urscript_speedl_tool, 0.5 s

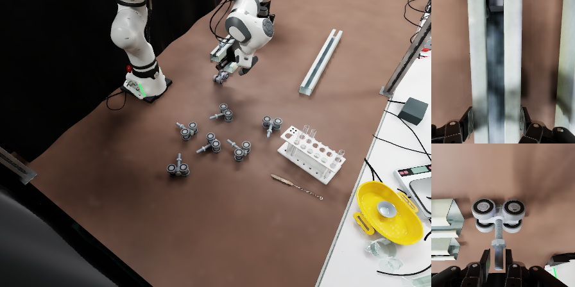R -33 782 1029, -56 74 37, -56 -1 -83, 21. L 214 842 1427, 0 100 1, -85 0 53, 57. Camera 870, -5 81 58, 100 7 0

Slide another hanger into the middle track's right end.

speedl(in_tool([0.001, 0.004, -0.003, 0.04, 0.00, 0.04]), a=5) # right
rq_move(255) # right
speedl(in_tool([0.000, 0.000, 0.000, 0.00, 0.00, 0.00]), a=5) # left
rq_move(160) # left
